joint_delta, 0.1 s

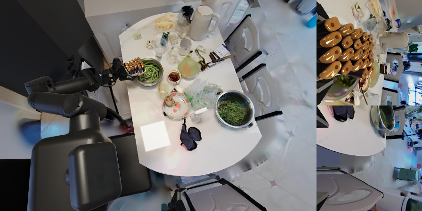R joints 21 -10 -10 -161 -21 80 0, 358 -221 219, 80 15 -58, 17 -99 -2, 107. L joints 68 23 39 -114 50 -6 -5, 185 577 135, 86 30 -41, 34 -94 2, 91. Camera 239 8 1068, 6 30 -95, 98 -19 0

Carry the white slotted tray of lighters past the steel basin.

L461527531555537529530482
